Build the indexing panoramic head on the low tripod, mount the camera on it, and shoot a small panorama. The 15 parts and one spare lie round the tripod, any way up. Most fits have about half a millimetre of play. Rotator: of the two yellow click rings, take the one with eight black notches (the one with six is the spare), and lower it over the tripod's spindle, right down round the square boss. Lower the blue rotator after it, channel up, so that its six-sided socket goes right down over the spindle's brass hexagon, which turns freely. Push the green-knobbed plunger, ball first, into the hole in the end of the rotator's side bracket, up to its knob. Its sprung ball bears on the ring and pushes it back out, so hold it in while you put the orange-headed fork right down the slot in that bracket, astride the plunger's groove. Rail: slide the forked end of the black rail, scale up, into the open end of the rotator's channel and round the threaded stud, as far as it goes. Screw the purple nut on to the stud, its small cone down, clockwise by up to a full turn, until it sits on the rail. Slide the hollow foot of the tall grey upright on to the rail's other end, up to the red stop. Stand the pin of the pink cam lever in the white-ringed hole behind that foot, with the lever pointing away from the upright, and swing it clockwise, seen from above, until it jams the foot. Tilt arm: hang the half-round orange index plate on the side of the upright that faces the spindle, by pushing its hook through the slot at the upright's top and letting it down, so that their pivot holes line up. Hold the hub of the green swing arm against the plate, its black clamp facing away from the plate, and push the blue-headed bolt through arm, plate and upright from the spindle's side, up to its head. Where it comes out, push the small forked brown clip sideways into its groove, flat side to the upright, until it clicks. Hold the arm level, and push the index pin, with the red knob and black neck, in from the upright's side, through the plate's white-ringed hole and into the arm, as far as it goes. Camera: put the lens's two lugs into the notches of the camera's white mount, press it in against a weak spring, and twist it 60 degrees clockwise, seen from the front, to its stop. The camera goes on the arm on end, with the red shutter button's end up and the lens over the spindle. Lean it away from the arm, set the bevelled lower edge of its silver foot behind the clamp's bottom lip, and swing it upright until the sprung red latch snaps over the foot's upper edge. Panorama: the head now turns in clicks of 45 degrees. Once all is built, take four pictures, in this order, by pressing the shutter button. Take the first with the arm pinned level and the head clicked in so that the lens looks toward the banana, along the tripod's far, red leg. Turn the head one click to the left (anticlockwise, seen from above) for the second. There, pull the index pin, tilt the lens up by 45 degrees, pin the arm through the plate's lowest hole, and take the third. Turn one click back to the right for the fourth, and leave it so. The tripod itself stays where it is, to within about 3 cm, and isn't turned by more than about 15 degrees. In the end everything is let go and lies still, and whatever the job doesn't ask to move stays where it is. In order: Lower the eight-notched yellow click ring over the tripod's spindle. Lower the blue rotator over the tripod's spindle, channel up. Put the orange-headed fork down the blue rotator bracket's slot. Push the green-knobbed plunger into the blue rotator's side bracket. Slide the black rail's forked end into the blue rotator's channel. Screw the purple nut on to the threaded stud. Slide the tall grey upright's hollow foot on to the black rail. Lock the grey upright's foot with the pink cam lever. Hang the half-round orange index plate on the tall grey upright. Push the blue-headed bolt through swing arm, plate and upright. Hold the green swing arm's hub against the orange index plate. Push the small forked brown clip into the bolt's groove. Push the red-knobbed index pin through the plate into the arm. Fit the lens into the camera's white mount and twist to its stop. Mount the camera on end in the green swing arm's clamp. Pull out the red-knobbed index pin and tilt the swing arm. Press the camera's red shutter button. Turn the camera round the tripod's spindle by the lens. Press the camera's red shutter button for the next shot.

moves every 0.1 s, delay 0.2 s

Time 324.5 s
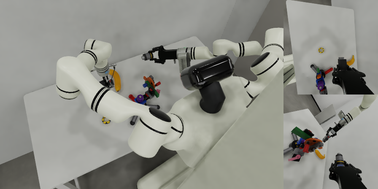C556 R510686433410534528480412543035e635645406 L456706405495596526463474589035e451610334

R494497497505498501490 L502495501501495499490e502492502
R495497498504499500490 L503493503501496499490
R495497499504499500490 L501494503501496499490
R496498497503498501490 L500497501
R499500498
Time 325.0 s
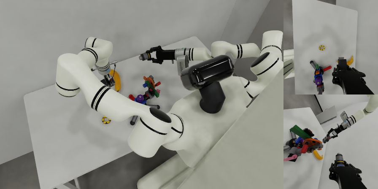C556 R507684432409531528479409535035e634648406 L457704406495596527454474585035e451608334

hold
hold
hold
R491494496508498501490 L504493502501492497490
R481489492516496502490 L507488503501484494490
R477487489517495503490 L509485504502483494490
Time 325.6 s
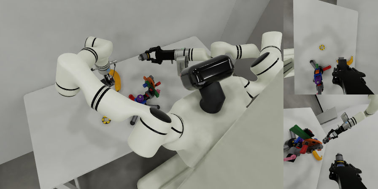C556 R506683431408529527480407530035e633650406 L457703406495596527451474583035e451607334

R477486489517495504490 L508485504502483495490
R479488490515496503490 L508485504502483494490
R480491489512497502490 L508485504502483494490
R483496491508498502490 L508486504501483494490
R484499491503499501490 L508486504501483494490
